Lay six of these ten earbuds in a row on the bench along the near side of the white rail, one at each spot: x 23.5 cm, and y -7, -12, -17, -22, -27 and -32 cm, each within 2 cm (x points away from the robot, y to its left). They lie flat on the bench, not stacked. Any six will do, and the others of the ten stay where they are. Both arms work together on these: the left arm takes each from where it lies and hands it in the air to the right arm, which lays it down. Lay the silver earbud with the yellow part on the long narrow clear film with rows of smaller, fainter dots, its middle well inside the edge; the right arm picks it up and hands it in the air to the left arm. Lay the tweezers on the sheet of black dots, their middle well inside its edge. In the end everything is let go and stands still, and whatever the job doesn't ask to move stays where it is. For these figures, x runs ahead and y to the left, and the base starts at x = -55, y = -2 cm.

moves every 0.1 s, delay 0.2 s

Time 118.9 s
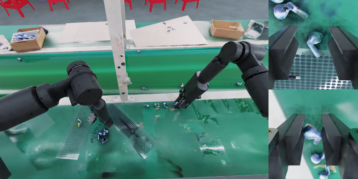C555 R550650330482598502479498402017e583570260 L461651308501600500425501566032e405568264 E500550

R500502501 L500503500
R500502500 L500503501e504504497
R500502500 L500502500
R500502500 L500503499
R500502500 L500503500
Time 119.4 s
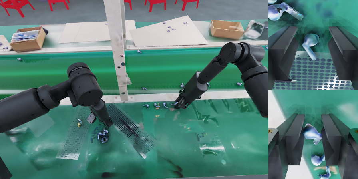C555 R550651331482598502479498402017e583570260 L460652309501600501425500566032e406569263 E500550

R500503500 L500502500
R500503500 L500502500
hold
hold
hold
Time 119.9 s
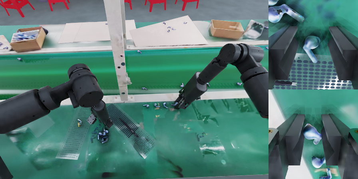C555 R550652331482598502479498402017e583570259 L460653308501600500425500566032e406569263 E500550

hold
R500500500501500500524 L500501500500500500495
R500500500501500500524 L500501500500500500495
R500501500500500500518 L500500500500500500495
L500500500500500500494
L500500500500500500494
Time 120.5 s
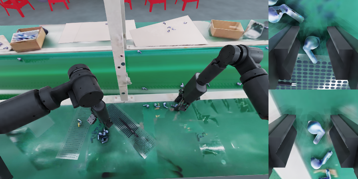C555 R550652331482598502479499402037e583571259 L460654308501600500425500566028e406569263 E500550

L500500500500500500494
L500500500500500500494
L500501500500500500494
L500501500500500500494
L500500500500500500494
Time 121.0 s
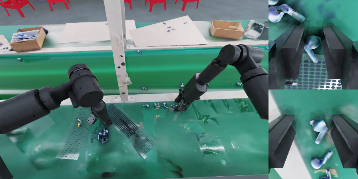C555 R550652331482598502479499402038e583571259 L460653308501600500425501566018e406569263 E500550

L500500500500500500495
L500501500500500500495
L500501500500500500507
hold
hold
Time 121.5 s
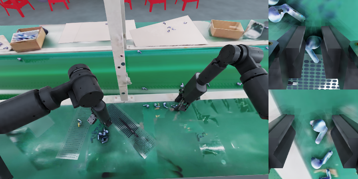C555 R550652331482598502479499402038e583571259 L460653308501600500425501566016e406569263 E500550

hold
R500494500 L500497500
R500488500 L500493500
R500486500 L500492500
R500487500 L500492501
R500487500 L500492501
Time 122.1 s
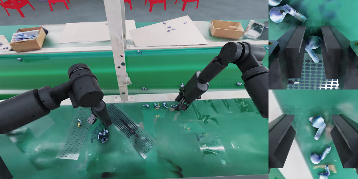C555 R550649330482598502479498402038e583570259 L460652308501600500425500567016e406569263 E500550

R500486500 L500492500
R500486500 L500493500
R500491500 L500495500
R500496500 L500498500500476500500
L500500500500453501500
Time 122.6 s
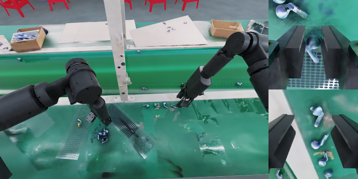C555 R550642331482598502479498402038e584568260 L460648308501600500426500567016e406568263 E500550

L499500500500449501500
L501500500500450500500
L500501499500450500500
L501500499500449500500
L500500500500450500500
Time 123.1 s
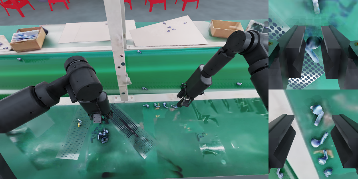C555 R550641331482598502479498402038e584568260 L459647308500600501401500486016e408570262 E500550

L500501500500450500500
L500501500500449500500e498501500
L500500499500449500500e496499502
L499500499500450500500
L500501500500450500500
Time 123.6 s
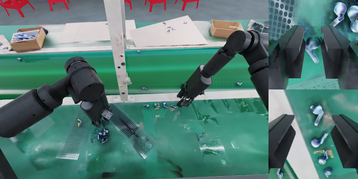C555 R550641331482598502479498402038e584568260 L460648307500600500460500408016e411573259 E500550

L501501500500449500500
L501500500500449500500e500500501
L500500499500450500500e497498503
L499500500500449500500
L500501500500450500500
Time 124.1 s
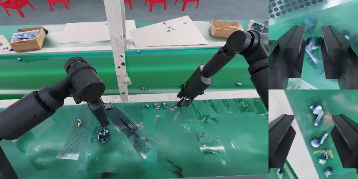C555 R550641331482598502479498402038e584568260 L461648306501600499556499417016e413574258 E500550

L500501500500450500500
L500500500500449500500e500500500
L501500499500449500500e498498502
L500501499500450500500
L500501500500450500500
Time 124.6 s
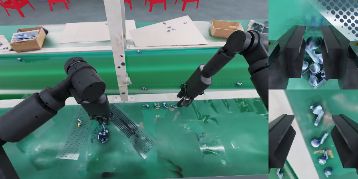C555 R550641331482598502479498402038e584568260 L461648307501600499600499493016e414576256 E500550

L500500500500449500500
L500500500500449500500
L500500500500450500500
L500500500500450500500
L500500500500473500500
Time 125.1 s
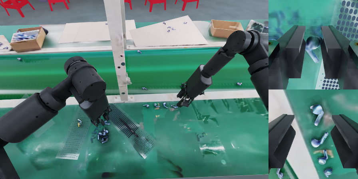C555 R550641331482598502479498402038e584568260 L461647308501600501551499586016e415576256 E500550

L500500500500495500500
hold
hold
L507498499500500498500e497501501
L524492493501501493500e491502503
L540488480501502489500e485504504
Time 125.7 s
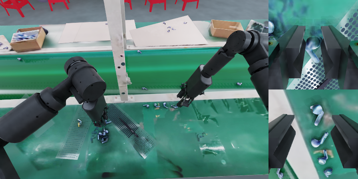C555 R550641331482598502479498402038e584568260 L461647308501600500518500598016e415576256 E500550

L546488464498504488500e483504505
L539492454496505490500e484503504
L523496464496504494500e489503502
L507499485498502498500e497501501
L501501497
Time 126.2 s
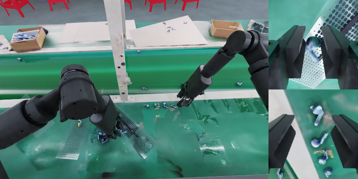C555 R550641331482598502479498402038e584568260 L481641292519598497523499597016e409577258 E500550

hold
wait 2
R493502496e496503499
R474505485499499498500e487510496
R451507471498499497500e474516492
R432506458498498497500e465523487
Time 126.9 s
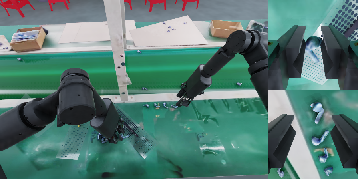C555 R548641330483598502478498402038e582569259 L482641290520598495524500597016e408577258 E500550

R420503447e459526481
R417496440501499500500e458526477
R423491438501500501500e460522475
R432486442501500503500e463517476
R449486454501501503500e473512480
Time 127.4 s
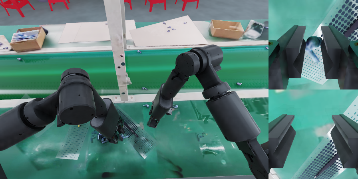C555 R513642308486599501478497402038e566579253 L482641290520598495524500597016e408577258 E500550

R470490472501501502500e483507488
R488496490e494503495
R498500498
hold
hold
